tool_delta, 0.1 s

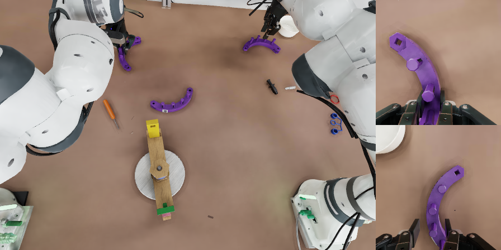R 435 641 762, 0 100 -1, 4 -1 -100, 43. L -219 690 638, 0 100 0, -99 0 15, 25. Camera 706, 10 92 39, 99 -10 0

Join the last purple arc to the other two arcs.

R500500500500500500499 L502502500500500500475
